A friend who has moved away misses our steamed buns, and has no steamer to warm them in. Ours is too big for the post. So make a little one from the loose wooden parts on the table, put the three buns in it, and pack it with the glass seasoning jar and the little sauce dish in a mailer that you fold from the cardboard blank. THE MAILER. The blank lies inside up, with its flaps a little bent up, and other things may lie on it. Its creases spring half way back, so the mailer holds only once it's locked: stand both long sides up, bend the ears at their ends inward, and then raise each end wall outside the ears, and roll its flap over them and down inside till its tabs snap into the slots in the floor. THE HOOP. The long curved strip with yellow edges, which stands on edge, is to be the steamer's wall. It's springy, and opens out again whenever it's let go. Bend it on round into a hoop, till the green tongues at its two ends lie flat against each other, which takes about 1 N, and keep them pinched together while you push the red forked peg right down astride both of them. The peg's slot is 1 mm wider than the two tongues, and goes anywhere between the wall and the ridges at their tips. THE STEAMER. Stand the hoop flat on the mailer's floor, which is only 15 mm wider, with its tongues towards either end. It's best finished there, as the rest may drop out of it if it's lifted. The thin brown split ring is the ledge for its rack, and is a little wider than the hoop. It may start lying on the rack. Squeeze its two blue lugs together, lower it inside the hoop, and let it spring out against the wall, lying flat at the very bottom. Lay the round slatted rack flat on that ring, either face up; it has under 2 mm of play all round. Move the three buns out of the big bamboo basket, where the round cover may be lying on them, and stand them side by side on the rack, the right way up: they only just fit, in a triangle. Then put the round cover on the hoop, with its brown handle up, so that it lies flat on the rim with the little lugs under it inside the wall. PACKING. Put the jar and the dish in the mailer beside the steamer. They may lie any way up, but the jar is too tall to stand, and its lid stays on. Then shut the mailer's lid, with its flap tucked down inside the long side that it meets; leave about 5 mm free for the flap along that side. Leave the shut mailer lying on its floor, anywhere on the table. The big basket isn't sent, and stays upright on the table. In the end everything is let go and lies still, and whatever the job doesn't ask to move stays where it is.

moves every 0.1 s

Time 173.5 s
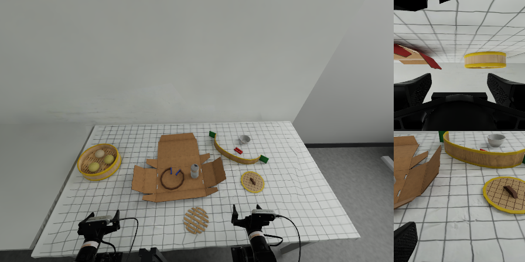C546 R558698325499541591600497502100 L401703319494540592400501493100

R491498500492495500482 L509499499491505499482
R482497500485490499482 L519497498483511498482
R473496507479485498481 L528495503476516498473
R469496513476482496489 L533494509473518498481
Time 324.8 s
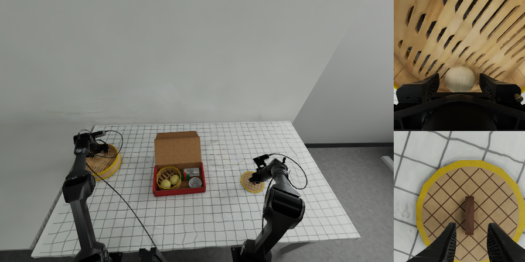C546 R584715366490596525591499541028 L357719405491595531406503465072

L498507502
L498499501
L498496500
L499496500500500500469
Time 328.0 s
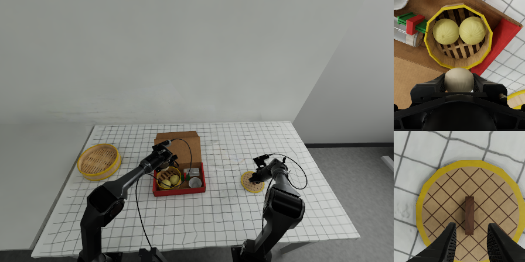C546 R584715366490596525591499541028 L460702373488594532413505451044

L509524498498497503500
L502513501
L502503502
L501499502
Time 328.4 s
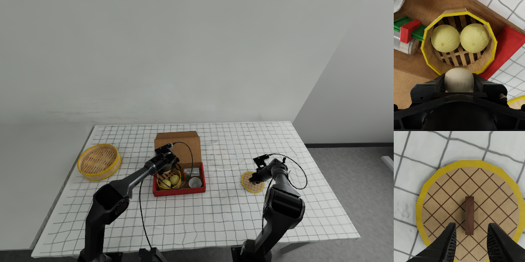C546 R584715366490596525591499541028 L461707372485594530414503449044

L502500501
L501500501
hold
hold
hold
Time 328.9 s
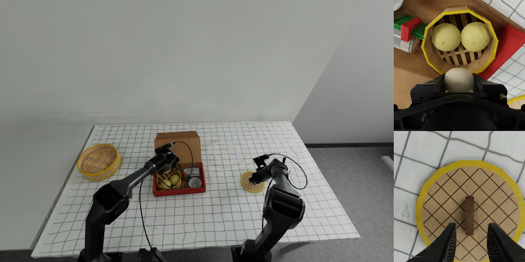C546 R584715366490596525591499541028 L461706373485594531414503449044

hold
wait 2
L499511498499497500500
L497520497499493500500
L497528497499494501500
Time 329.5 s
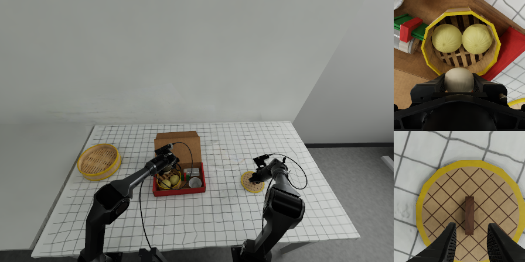C546 R584715366490596525591499541028 L461709373484594530416504446044

L497531497499496501500
L499529498
L500527499
L500524500
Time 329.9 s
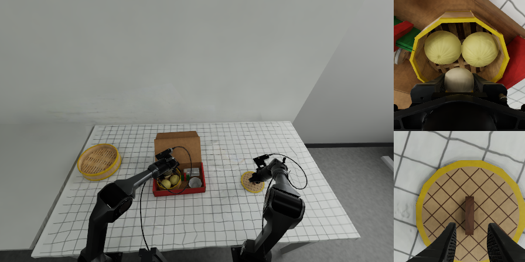C546 R584715366490596525591499541028 L461718372483594530417503444044

L499522500
L499515499
L499509499
L498503499
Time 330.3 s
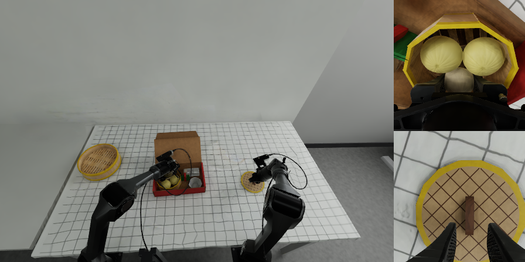C546 R584715366490596525591499541028 L461722372483594530417503444044

L498500499
L498500498499500501512
L498500499499500501512
L498500499499500501506
